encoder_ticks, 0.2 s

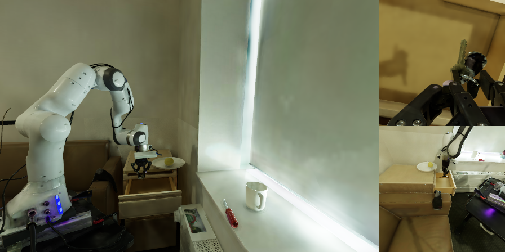R joints 6 38 7 -120 -9 157 -44, 542 138 12, -4 0 -100, -89 45 4, 32. Camera -201 -843 520, 78 61 -14, 62 -79 2
2118,2485,2130,681,1950,3835,1543,32

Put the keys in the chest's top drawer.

2138,2550,2106,698,1925,3903,1551,1
